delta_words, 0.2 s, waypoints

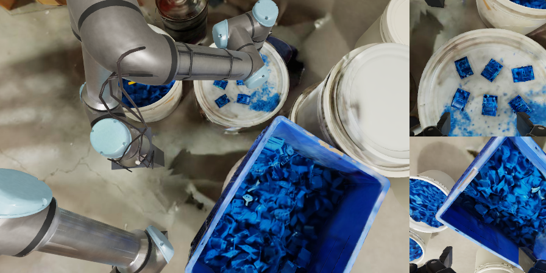R 120 504 -340, 49 87 5, -11 0 99, 87. L 160 896 482, -6 100 -1, -20 0 98, 88. Camera 1434, 0 98 19, 100 0 0

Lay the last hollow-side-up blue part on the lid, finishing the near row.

R open 1 L right 8 up 32 away 13 cw 4 tipright 2
